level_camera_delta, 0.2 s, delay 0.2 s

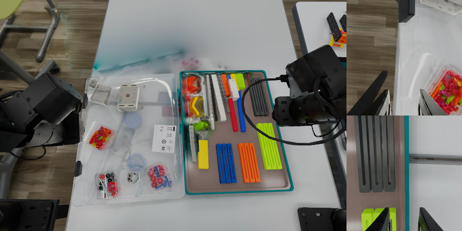R 277 496 201, -1 96 28, 100 0 3, 29. L -253 478 156, -2 95 31, 100 0 7, 28. Camera 553, -1 93 37, 100 1 0

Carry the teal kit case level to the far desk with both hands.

R502520499499500500499 L496521501499500501499
